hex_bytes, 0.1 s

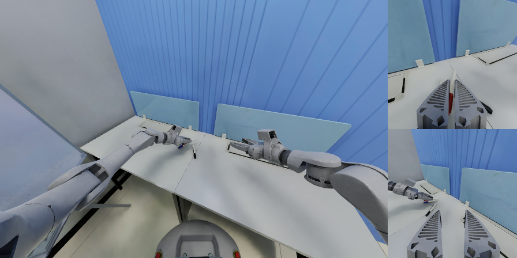R 250 434 468, -35 46 82, 92 0 39, 75. L -34 588 656, 63 57 54, 66 -3 -75, 16. Base. Camera 664, 0 59 81, 100 0 0

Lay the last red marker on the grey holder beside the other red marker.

8008008008008008005D883C8C381D7CC8697B7E91800800800
